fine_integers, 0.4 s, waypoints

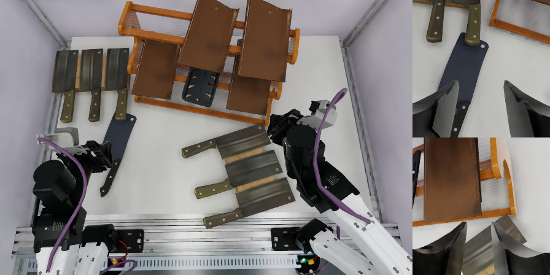R 321 -197 232, 92 -8 -37, -24 -88 -40, 31. L 262 302 196, 93 -2 -36, 4 -98 18, 53. Camera 56 15 885, 31 -2 -95, -1 -100 1
32105,-19687,23236,-23628,6495,-16258,3052,26238,30245,19622,24871,2027,17014,5339

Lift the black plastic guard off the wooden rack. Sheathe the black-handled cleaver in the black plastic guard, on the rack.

32725,-7488,20343,-17667,10616,-15905,3031,26039,31400,17199,24895,-1896,18638,5298
